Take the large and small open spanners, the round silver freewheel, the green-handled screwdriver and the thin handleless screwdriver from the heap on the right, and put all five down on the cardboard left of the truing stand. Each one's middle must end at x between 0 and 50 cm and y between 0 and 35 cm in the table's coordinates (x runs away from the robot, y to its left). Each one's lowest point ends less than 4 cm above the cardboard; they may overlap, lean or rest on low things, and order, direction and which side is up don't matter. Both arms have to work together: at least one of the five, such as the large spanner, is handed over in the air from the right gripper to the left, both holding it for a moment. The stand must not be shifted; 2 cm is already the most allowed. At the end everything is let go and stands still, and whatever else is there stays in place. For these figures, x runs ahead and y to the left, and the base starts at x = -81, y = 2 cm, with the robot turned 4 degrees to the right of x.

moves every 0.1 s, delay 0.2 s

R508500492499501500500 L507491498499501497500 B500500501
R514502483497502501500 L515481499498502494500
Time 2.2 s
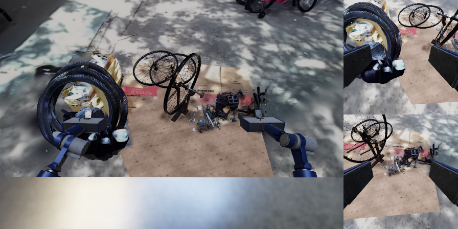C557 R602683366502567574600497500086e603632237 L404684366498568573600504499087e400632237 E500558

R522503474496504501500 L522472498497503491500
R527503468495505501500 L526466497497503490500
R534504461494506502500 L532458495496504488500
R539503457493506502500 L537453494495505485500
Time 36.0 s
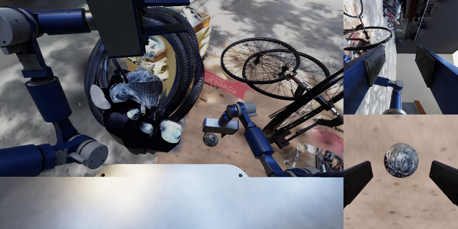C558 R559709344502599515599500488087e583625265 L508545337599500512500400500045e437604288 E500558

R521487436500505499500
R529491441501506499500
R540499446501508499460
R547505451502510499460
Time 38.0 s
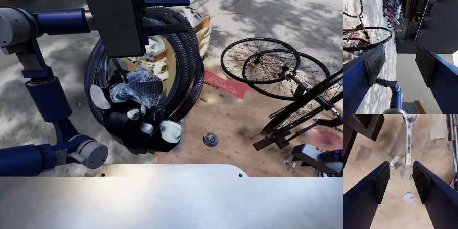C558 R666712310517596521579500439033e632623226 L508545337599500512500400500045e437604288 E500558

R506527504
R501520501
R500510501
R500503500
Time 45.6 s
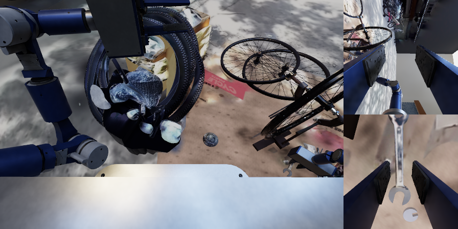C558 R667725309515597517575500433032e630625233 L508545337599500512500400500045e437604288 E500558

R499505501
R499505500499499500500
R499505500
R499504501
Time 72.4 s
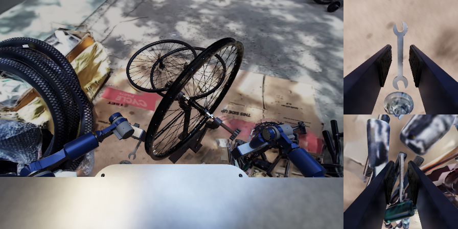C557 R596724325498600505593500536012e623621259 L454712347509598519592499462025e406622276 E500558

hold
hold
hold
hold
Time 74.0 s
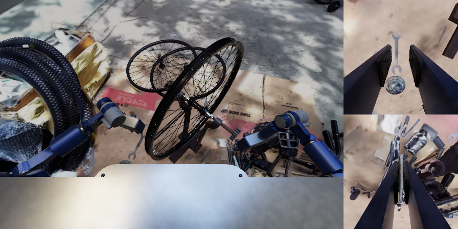C557 R593702326493600504593506536005e631617260 L456688346514597518593494463025e401621277 E500558

R496433509497506525496 L504448499499499493500e503495509
R495432509497506525496 L504448499499499492500e505494509
R492432507497506524496e505495505 L505448498498499492500
R489433506497505522496e500498507 L505447499498499492500
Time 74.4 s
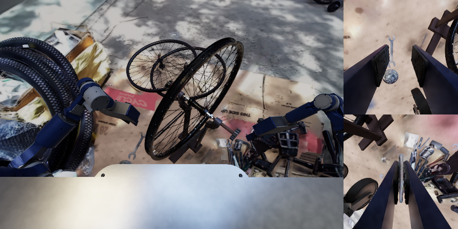C557 R591675330461592501589537528005e641610261 L457666346523596516592484465033e400618281 E500558

R484434503497504520496 L505447499498499492500
R481434502497504518496 L505447499498499492500
R477435500498504515496 L506447498499499492500
R474436498499503513496 L506447498499499492500
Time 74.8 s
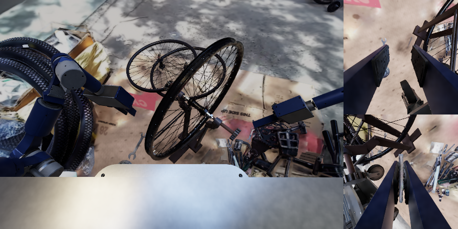C557 R586643332431572501571568517005e643608264 L459641345535593513590470468033e402612288 E500558

R472438496499502512496 L508447498498499491500
R471438496499502511496 L510447497498498489500
R471438496500502511496 L514448495497498487500
R472438496500502511496 L517449494497498485500
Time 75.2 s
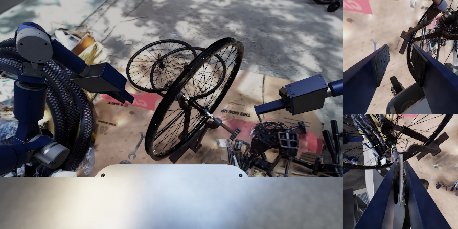C557 R574615331418558503558581511005e640608269 L462618344547588511586458471033e406605295 E500558

R471438496499502511496 L521450492496498483500
R471437496499502511496 L523452491496498482500
R471438496500502511496 L526453490496498480500
R471438496500502511496 L529454489495497479500
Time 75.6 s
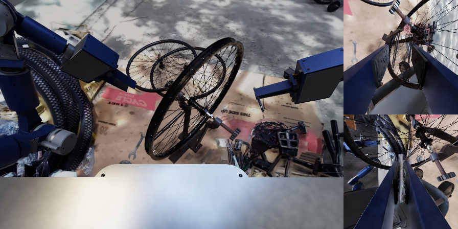C557 R562589328410544504544589507005e635606277 L469597341566575509575437478033e413600299 E500558

R467440499499503512496 L530455489495497478500
R464442503499503513496 L530455489495497478500
R459451509499502513496 L529456489495497478500
R455460514499502512496 L529456489495497478500
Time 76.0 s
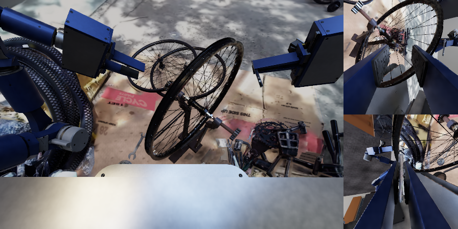C557 R551566328405530508530595504005e630603285 L480579338583555508555418484033e422599299 E500558

R457472517499503511496 L531457489495497479500
R460480519499502510496 L533458489495497479500
R465487517499501509496 L534465492496498482500
R470490515499502507496 L536470494496498485500
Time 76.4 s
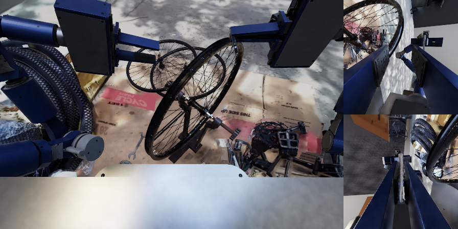C557 R531548334401511512511599502005e616602293 L495558332597522509523403494033e436601293 E500558

R477493513499502505496 L535479497497499489500
R482495510500501504496 L533485499498499493500
R491498505 L528492500499499496500
R498500501 L524496501
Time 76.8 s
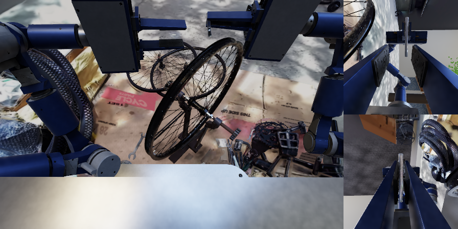C557 R519544341401502514502600500005e606604295 L509547330599504511504400499033e450601284 E500558

L518499502
L513499501
L507500501500500499467
L502500500500500499467
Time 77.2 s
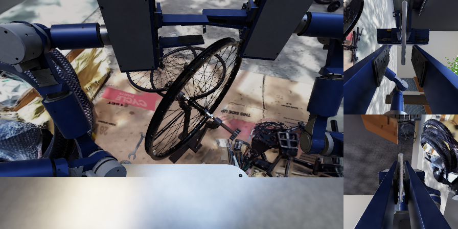C557 R518544341401500514501600500005e604604295 L518545331599501512501400500033e455601281 E500558

L500500499500500500489
L500501500499500500495
L500501500499500500495
L500500500500500500495
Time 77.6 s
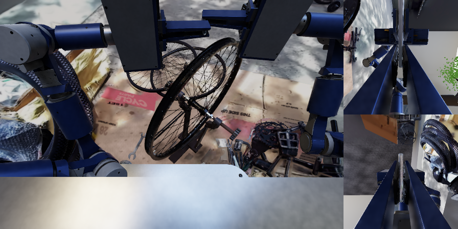C557 R518544341401501514501600500005e604604295 L520545331599500512500400499005e456601280 E500558

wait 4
R500500500500500500522
R500500500500500500522
R500500500500500500509
R500501500
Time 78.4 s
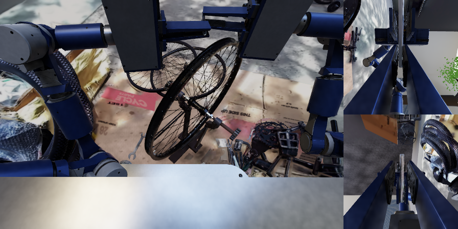C557 R518544341401501514501600500021e604604295 L520545331599500512500400500005e456601280 E500558

R499501500
hold
R511500498 L488501499
R523500495 L477502497500500501495
R533504490498501497500 L466508498501501504495
R539507485497502495500 L460514500502501507495
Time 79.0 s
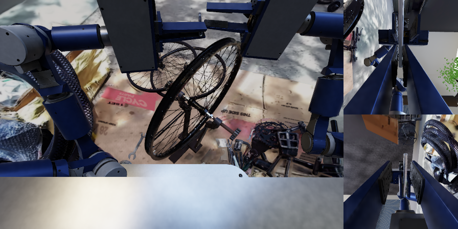C557 R521543341401500514500600501026e606604294 L516546331599501512500400501006e454601281 E500558

R543516477496504490500 L456527504504502514495
R544525470494505486500 L454538507505503519495
R541540477494506485500 L456547511506503523495
R538552487493506486500 L460553513507504526495
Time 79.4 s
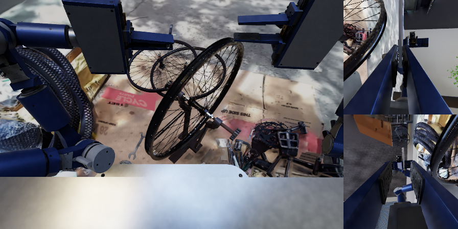C557 R538548333402511518510599494026e620604290 L499554331598515510516401497006e441601289 E500558

R534558496493505487500 L461555514507504527495
R531560501495504489500 L462556514506504528495
R529562503495504490510 L463557514506504528495
R528562504494504490510 L463556514507504527495
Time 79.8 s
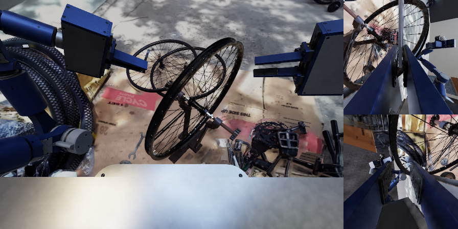C557 R553569328408532523529594485026e633607278 L482577336586550507551415485006e423600298 E500558

R528562504494504490500 L466558513506503525495
R528562504495504490500 L468560512505503523495
R528562504495504490500 L473563510504502519495
R529562504494504490500 L478565508504502517495
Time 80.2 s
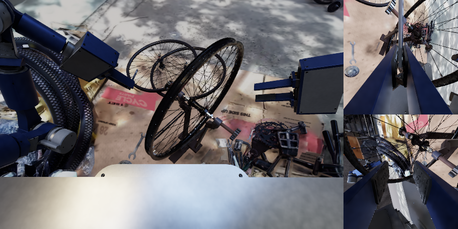C557 R563592329414545525540589477035e637612266 L470598341565576508575439475006e412599300 E500558

R529562503494504490500 L483567505503502514495
R528562503495504490500 L486567504502501511495
R527562500494504489500 L487567504502501510495
R526562497494505488500 L488567503502501510495
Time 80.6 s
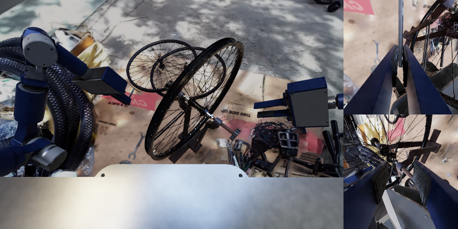C557 R577621331425561526553578467035e640615254 L460628345542590512587463468006e403608292 E500558

R523563491493506486500 L489567503502501510495
R521564486491507483500 L489567503502502510495
R518562479490507481500 L489567503502502510495
R515560473490508480500 L489567502502501510495
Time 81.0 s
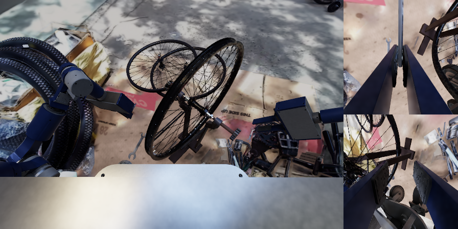C557 R587644330438575525562566457035e641616247 L455653347530594514591476466006e399615284 E500558

R512559469490508478500 L490567502502501509495
R511559468490508477500 L491567502502501508495
R510559470490507479500 L492566502502501507495
R509559471491507481500 L494565501501501505495
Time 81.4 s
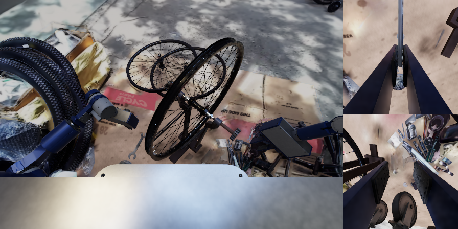C557 R594670320467593518572537441035e639618240 L451682348517597517593490464006e399620277 E500558

R507555477493506485500 L497559501500501504495
R504552483494504489500 L498553501
R502545489496502493500 L500543501e517501500
R500538494498501496500 L501536500e517500501
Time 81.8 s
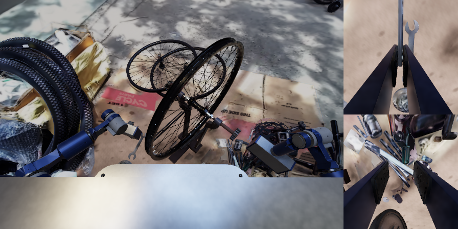C557 R599698307498600506571506430035e630623237 L447712348508598518593499463006e404622275 E500558

R500528498 L502525500
R499520499 L500517500
R500510500 L501508501501500500514
R500503499 L501503501501500501511
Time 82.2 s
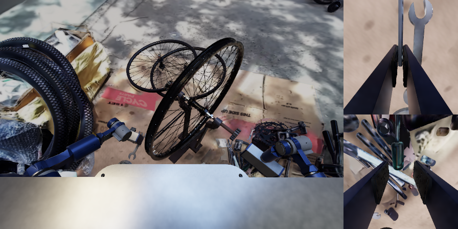C557 R599712305503600503570500428036e624625237 L447726348508598517593499463006e410622276 E500558

L500501501
L500500500
hold
hold
